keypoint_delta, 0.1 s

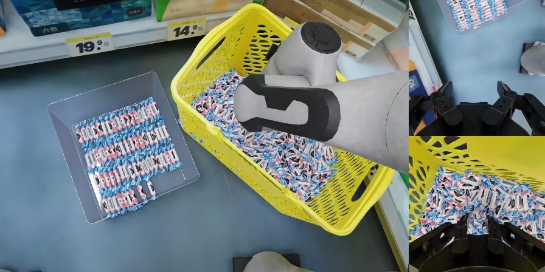R 259 745 281, 0 100 0, 91 0 -41, 32. L -345 514 142, -2 100 -1, 5 0 -100, 85. Camera 830, 16 96 25, 99 -16 0

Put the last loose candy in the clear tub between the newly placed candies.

R499511500500500501499500499
